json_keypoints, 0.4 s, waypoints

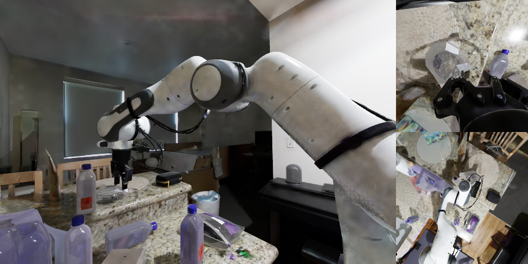R 769 144 188, 18 -1 -98, -97 -16 -18, 60. Camera 30 398 406, 71 -71 1, -71 -71 -2
{"arm": {"points": [747.3, 145.7, 305.8, 807.9, 150.4, 194.9, 729.9, 137.7, 180.8]}}

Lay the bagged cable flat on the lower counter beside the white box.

{"arm": {"points": [784.1, 146.9, 302.4, 847.1, 158.9, 193.3, 770.0, 144.4, 176.7]}}
